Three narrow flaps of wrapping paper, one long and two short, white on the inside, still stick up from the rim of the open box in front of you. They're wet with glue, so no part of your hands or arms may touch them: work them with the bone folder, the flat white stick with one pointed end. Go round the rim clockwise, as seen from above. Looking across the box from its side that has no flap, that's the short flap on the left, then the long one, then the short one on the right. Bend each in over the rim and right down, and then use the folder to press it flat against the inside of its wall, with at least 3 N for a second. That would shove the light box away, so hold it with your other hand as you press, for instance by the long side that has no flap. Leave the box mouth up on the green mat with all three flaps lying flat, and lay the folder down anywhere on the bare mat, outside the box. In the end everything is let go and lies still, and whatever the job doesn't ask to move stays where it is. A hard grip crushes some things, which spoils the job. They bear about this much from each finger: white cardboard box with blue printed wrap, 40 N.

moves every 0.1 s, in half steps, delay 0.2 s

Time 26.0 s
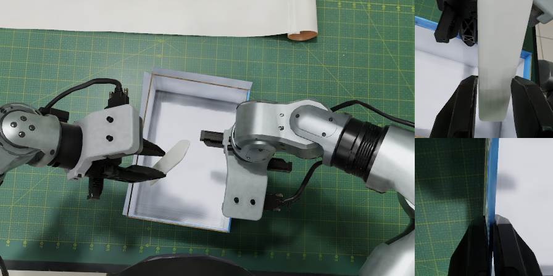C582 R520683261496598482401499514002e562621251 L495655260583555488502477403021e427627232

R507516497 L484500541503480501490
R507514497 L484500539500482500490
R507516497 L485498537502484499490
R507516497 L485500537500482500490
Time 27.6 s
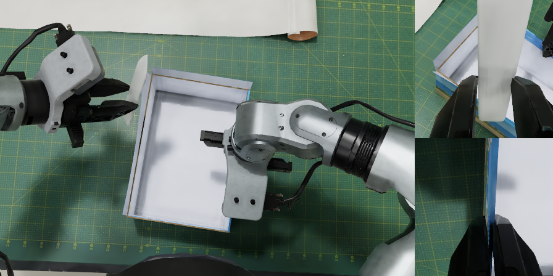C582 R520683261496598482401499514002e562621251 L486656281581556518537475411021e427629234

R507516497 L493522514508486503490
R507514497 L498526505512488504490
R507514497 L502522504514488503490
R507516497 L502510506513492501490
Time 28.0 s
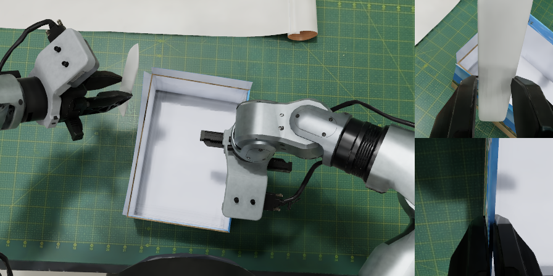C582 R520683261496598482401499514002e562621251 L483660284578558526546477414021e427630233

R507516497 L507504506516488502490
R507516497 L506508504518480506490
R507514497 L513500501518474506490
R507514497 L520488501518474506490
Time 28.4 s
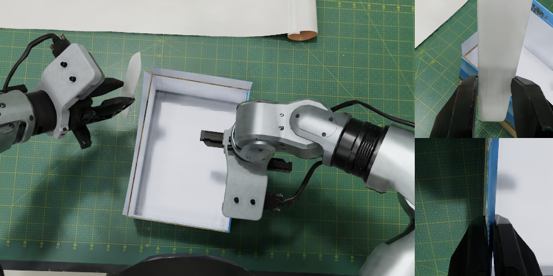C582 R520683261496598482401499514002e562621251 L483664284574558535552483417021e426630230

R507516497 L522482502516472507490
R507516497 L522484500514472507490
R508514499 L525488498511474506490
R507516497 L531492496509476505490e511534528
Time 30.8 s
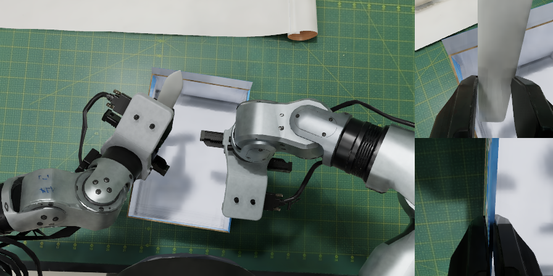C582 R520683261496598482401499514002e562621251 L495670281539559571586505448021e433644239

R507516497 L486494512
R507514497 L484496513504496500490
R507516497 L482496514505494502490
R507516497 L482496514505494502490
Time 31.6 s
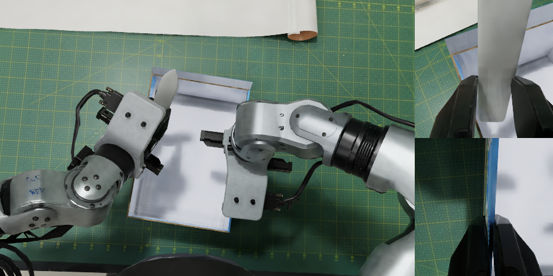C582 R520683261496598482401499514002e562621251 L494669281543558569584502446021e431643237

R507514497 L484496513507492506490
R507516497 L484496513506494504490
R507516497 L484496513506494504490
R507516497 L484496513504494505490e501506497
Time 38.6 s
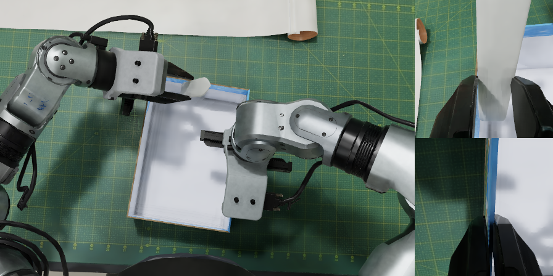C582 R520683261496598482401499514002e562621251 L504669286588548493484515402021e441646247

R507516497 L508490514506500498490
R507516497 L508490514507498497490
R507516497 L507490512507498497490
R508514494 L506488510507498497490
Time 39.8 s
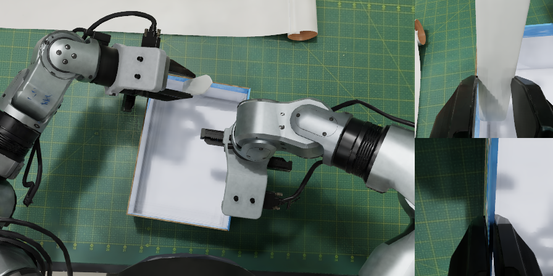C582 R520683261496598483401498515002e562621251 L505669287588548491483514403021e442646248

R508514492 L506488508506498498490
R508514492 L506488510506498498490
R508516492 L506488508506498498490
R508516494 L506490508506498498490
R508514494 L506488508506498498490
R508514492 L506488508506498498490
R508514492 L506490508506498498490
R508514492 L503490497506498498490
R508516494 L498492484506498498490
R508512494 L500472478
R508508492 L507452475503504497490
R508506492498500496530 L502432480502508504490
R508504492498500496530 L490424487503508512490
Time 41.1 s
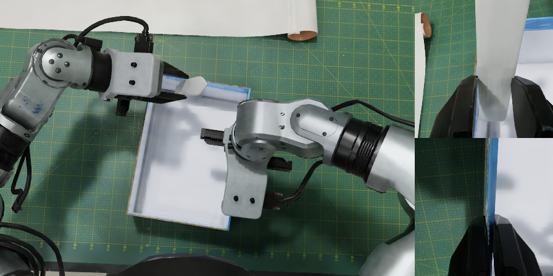C582 R520683261496598483401498515002e562621251 L503668286587549497487517402021e439644246

R503498497499500498520 L450458484505508533490
R503496501 L417498476505510550490
R503494501 L394526474507512564490
R500492500 L392532475508514566490
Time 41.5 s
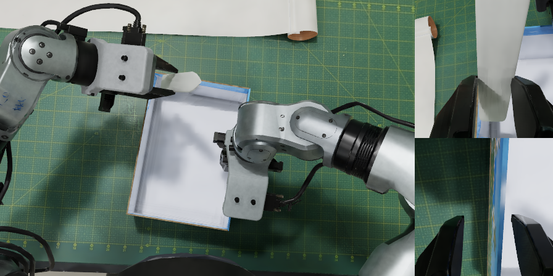C582 R521684261498598482401501516030e562621251 L496658286580560498483518403021e436636246

R500476500e499476498 L393542477509512568490
R498460501e500466496 L396550478509512568490
R504442498 L404566481508512566490
R507432495 L409576484508512562490
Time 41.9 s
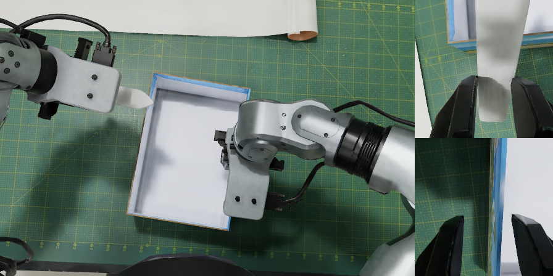C582 R521681262498599484401501517030e562620250 L476664283549587500473515405021e432630241

R508438499487514512500 L418588484507510560490
R507450501477528523500 L425594486507510560490
R509464507469542530505 L435590488508510555490
R508468508466548533505 L438584491505508550490
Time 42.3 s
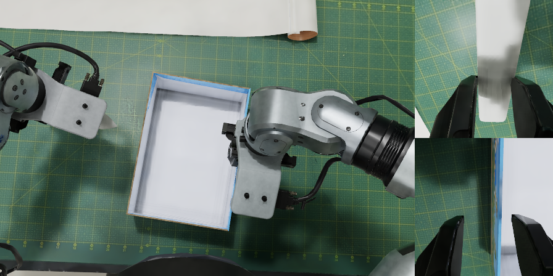C582 R523671261494598480402499522030e565614248 L459678280514599503464508407021e429629238

R511470511466550533506e522502480 L452570494506508541490
R512468513467550535500e520502481 L459558495504506535490
R516472513464552534505 L476546495502504521490
R516472513464552534500 L491540495499502509490
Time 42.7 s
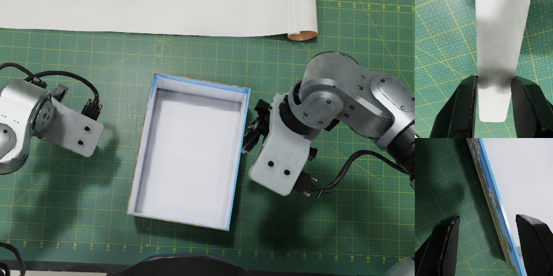C582 R526666263469589466414490550037e569615244 L448692279485599508459501409021e430633238

R515472515466552533500 L498532496
R516470517467552535500 L501526497
R516470517467552535506 L500518496
R518468518467554535506 L502514495
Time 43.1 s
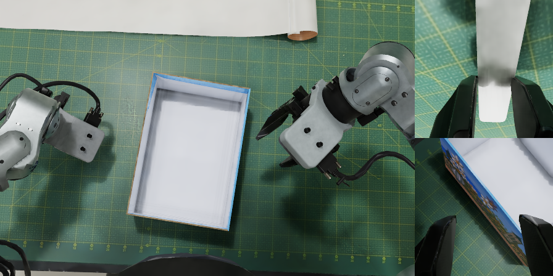C582 R529662265442572463437489577041e573617241 L447698279480597510458500409021e430636239

R516472517471546529505 L502508495
R513476516476538525500 L502506495
R509482511483528518500 L502504495
R508486510488522513500 L502504495
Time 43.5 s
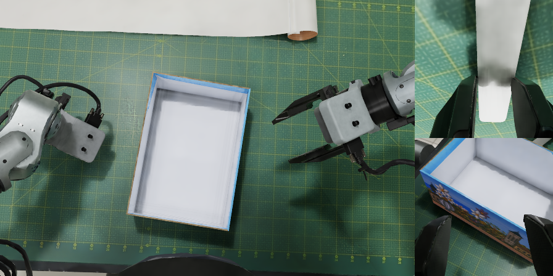C582 R532658267420553471464497593047e576619237 L446700279480597510458500409021e431637239

R504492505494512507500 L502504495
R501496502497506503500 L502504495
L501502497
hold
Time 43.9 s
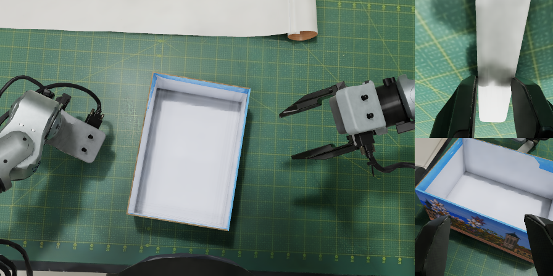C582 R533656269414546477475501597048e578620235 L447700279480597509458500409021e431637239

hold
R502498504
R501498502
hold
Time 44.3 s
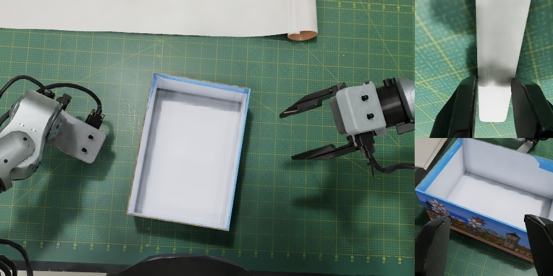C582 R533656268414546477475501597048e578620235 L447700279479597509458500409021e431637239

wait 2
L502500499500500500521
L502500499500500500521
L500500500500500500516
hold
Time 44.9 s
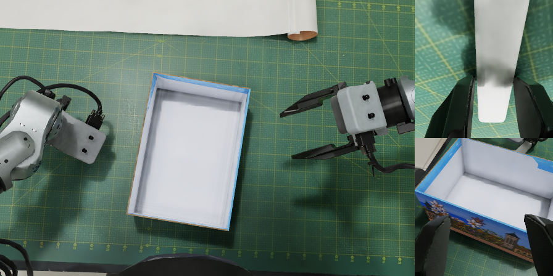C582 R533656269414545478476501597048e578620235 L446700278479597508458499409031e431637239

hold
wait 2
L501482502
L500464504503498497500
L499444507507488484509
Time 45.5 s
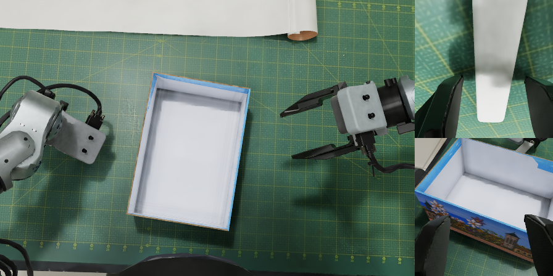C582 R533656269414545478476501597048e578620235 L446700278479597508458498409041e431637239

L502436510509480475508
L505440513510476468509
L509446516512476467506
L507460512510480472505
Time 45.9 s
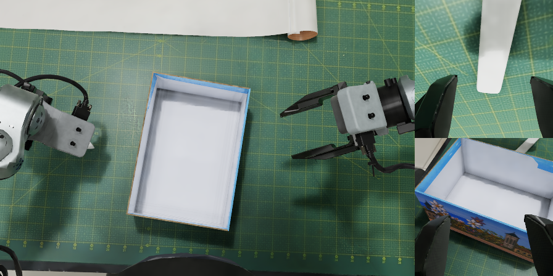C582 R533656269414545478476501597048e578620235 L445692279486598510466505406050e428632236

L506472508510484476500
L504484505505490485500
L502490504503494492500
L502494504
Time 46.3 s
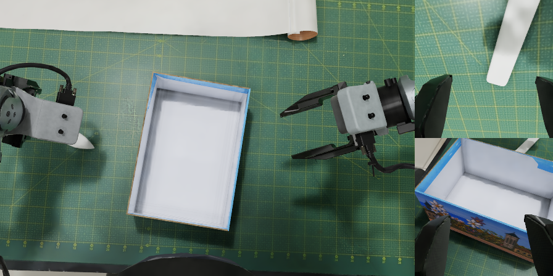C582 R533656269414545478476501597048e578620235 L446686281500599515478515404055e427629232

L499494503
L498496501
L498496501
hold
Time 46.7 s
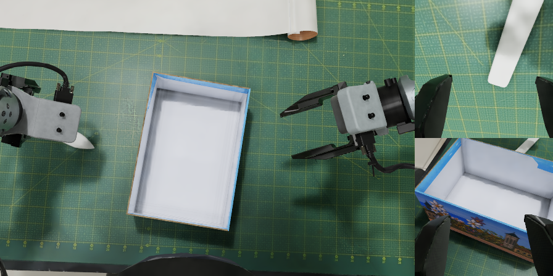C582 R533656269414545478476501597048e578620235 L446685281501599516480516403055e426629232

hold
hold
hold
hold
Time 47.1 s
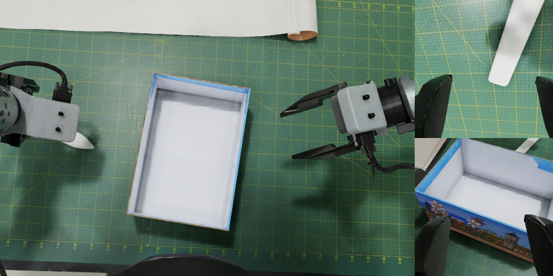C582 R533656269414545478476501597048e578620235 L446685281502599516480516403055e426629232

hold
hold
hold
hold
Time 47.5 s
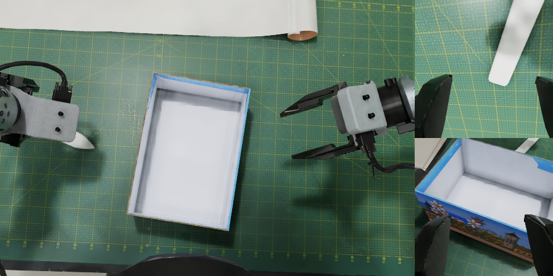C582 R533656269414545478476501597048e578620235 L446685281502599516480516403055e426629232

hold
hold
hold
hold
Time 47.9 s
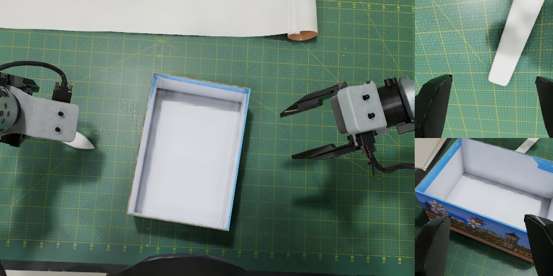C582 R533656269414545478476501597048e578620235 L446685281502599516480516403055e426629232

hold
hold
hold
hold
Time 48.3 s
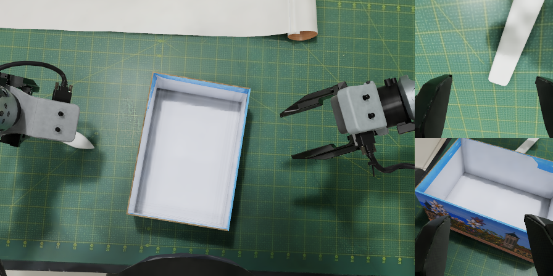C582 R533656269414545478476501597048e578620235 L446685281502599516480516403055e426629232

done
